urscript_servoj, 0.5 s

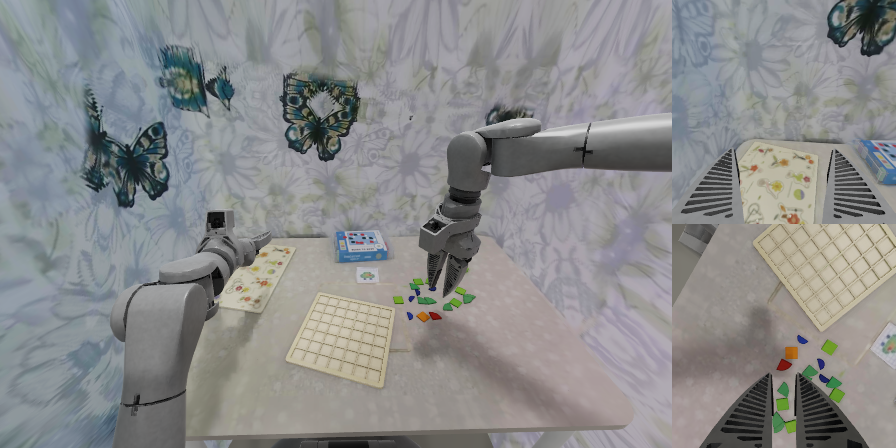R joints 33 -54 -113 -101 8 -10 77, 372 -228 113, 0 0 -100, 83 56 0, 30. L joints 75 -2 -1 -141 1 66 4, 481 266 192, 93 9 -34, 10 -100 0, 119. Base. Camera -120 24 581, 86 0 -51, 0 -100 -1
servoj([0.5831, -0.9397, -1.9683, -1.7561, 0.1375, -0.1746, 1.3390]) # right
rq_move(192) # right
servoj([1.3097, -0.0369, -0.0242, -2.4667, 0.0200, 1.1564, 0.0615]) # left
rq_move(3) # left
set_base([0.000, 0.000, 0.0000])

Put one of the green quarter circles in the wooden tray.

rq_move(191) # right
set_base([0.023, 0.007, 0.0000])
